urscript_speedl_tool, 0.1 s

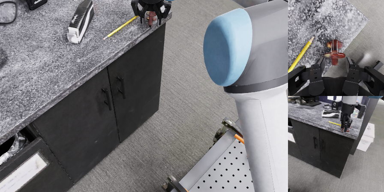R 25 772 794, 1 100 0, 99 0 -13, 44. Camera 798, 0 85 53, 100 0 0

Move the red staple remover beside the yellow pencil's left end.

speedl(in_tool([0.000, 0.000, 0.000, 0.00, 0.00, 0.00]), a=5)
rq_move(122)
